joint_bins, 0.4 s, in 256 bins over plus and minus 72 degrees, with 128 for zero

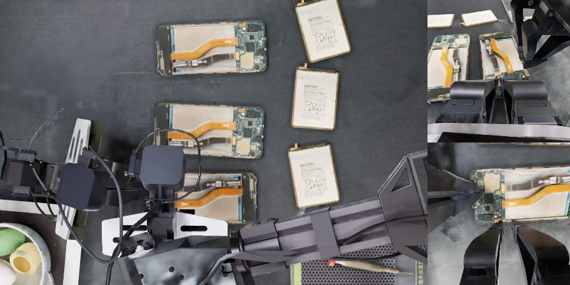R joints 15 46 -31 -8 80 109, -115 50 31, 16 -4 -99, -1 -100 4, 9. L joints -10 14 63 0 -48 1, -68 88 34, -14 -86 -49, -99 17 -1, 0. Camera -26 -17 865, 2 2 -100, 0 -100 -2

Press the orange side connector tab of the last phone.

128 128 129 128 127 128 35 129 133 127 129 124 128 0
